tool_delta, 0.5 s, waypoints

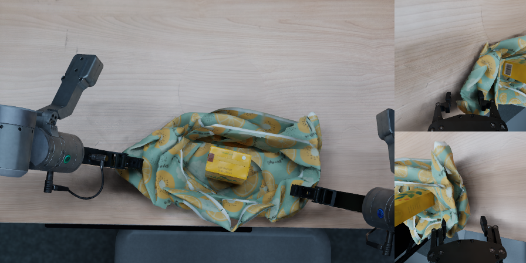R 187 1021 61, -49 86 17, 85 51 -15, 61. L -122 1031 116, 46 89 1, 88 -45 -14, 50. Camera 1071, 0 99 16, 100 0 0

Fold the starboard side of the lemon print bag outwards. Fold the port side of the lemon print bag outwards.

R499517499470499497501 L501492512533500504500
